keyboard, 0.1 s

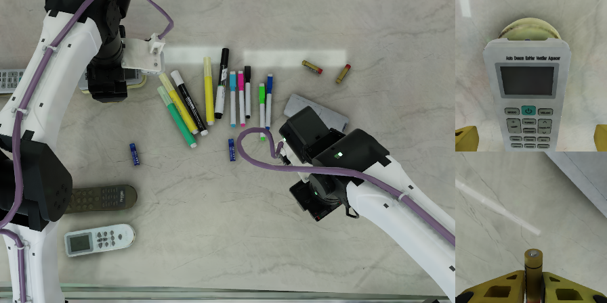R 149 772 75, 4 100 -6, 82 0 57, 9. L -230 786 310, -17 98 3, 10 4 -99, 74. Camera 847, -1 98 20, 100 1 0

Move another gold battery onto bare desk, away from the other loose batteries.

R> a30 f1 s10 i1 e3 j1 x4
